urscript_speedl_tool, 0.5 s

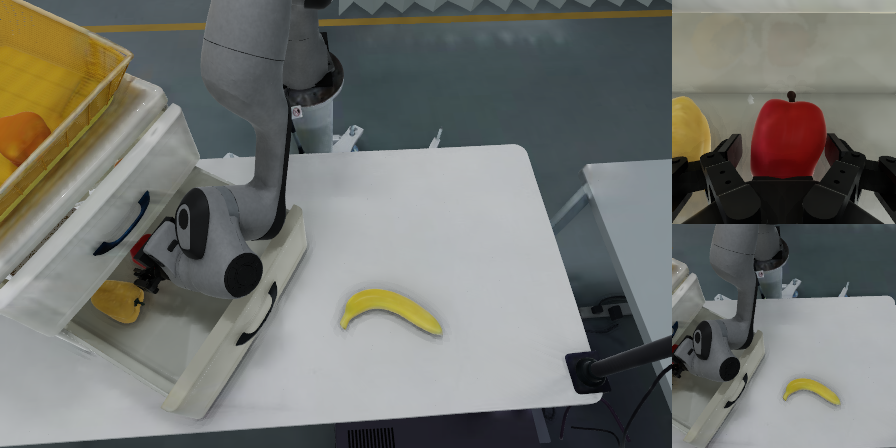R -369 814 361, -71 60 36, 45 0 89, 74. Camera 862, 0 88 47, 100 -1 0

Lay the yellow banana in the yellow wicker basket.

speedl(in_tool([0.000, 0.000, 0.000, 0.00, 0.00, 0.00]), a=5)
rq_move(33)
